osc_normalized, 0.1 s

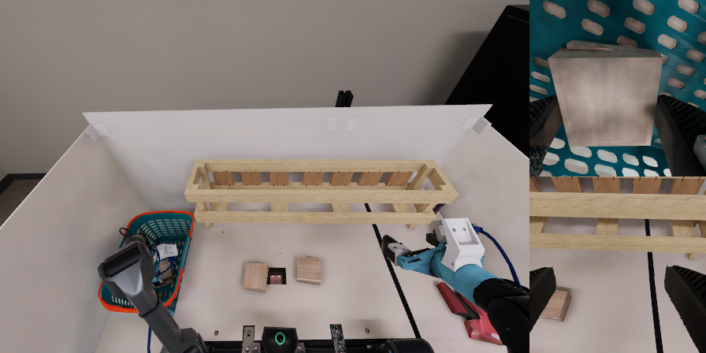R 203 -276 495, 79 4 -61, 4 -100 -1, 95. L 292 522 62, -3 5 -100, -92 -39 1, 77. Camera -49 71 1009, 67 1 -74, -1 -100 -2

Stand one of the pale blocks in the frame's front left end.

[0.000, 0.000, 0.000, 0.000, 0.000, 0.000, -1.00, 0.007, -0.005, 0.015, 0.003, -0.006, 0.014, 0.24]
